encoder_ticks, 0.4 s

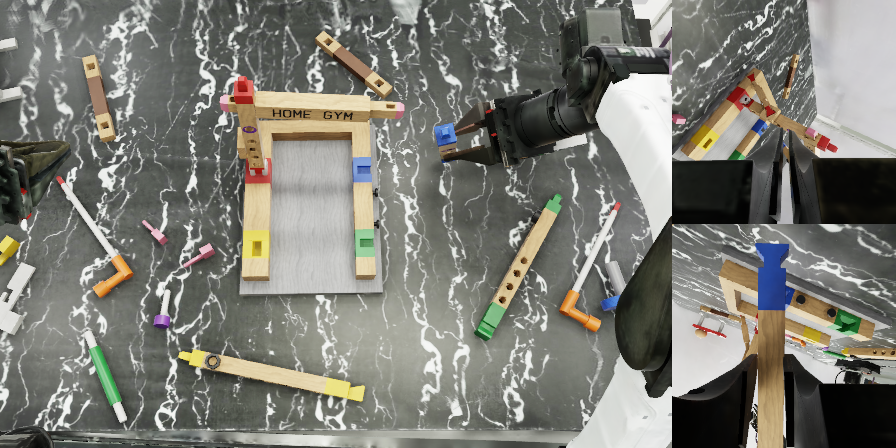R joints 2 120 97 -58 -32 74, 423 -178 125, 14 53 -84, -91 -26 -31, 20. L joints 5 60 55 -30 10 -80, 329 269 256, 81 -10 -57, 56 -13 82, 0. Camera 61 -27 803, 34 0 -94, 4 -100 2
2070,3412,3155,1392,1687,2886,20,2110,2733,2676,1703,2164,1136,0

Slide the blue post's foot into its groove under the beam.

2073,3484,3190,1347,1573,3007,7,2110,2733,2676,1703,2164,1136,0
